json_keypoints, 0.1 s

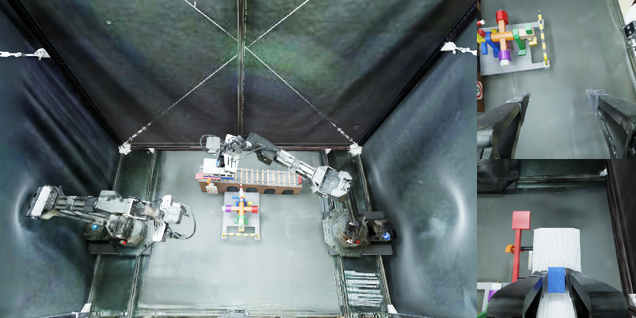R 229 85 257, 1 57 -82, 100 -2 -1, 18. L -25 193 276, -8 -66 -75, -99 11 0, 60. Camera -228 7 1228, 44 0 -90, 0 -100 0
{"right": {"points": [227.8, 16.8, 355.4, 209.9, 85.2, 256.6, 247.8, 84.3, 256.4]}, "left": {"points": [-15.5, 272.1, 365.6, -64.7, 197.7, 275.8, 15.3, 188.8, 275.4]}}

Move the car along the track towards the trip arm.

{"right": {"points": [226.1, 21.2, 355.1, 215.3, 90.5, 256.8, 242.0, 89.7, 257.0]}, "left": {"points": [-15.5, 272.3, 365.8, -65.1, 197.9, 276.0, 15.5, 188.9, 275.6]}}
